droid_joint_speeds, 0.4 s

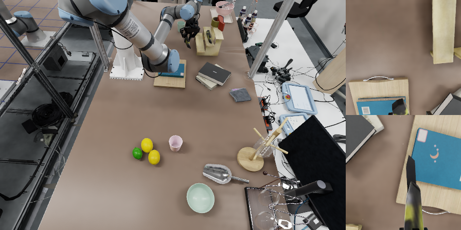R joints 33 -22 78 -106 119 144, 450 99 217, -10 6 -99, -97 -20 9, 28. L joints -54 -114 -118 -90 -138 -147, 453 236 301, -3 -34 -94, 100 -6 -1, 47. Camera 388 -1142 997, -1 57 -82, 100 6 3

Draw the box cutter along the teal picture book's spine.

[0.08, -0.19, 0.04, -0.17, 0.29, -0.87, 1.00, 0.00, 0.00, 0.00, 0.00, 0.00, 0.00, 0.47]
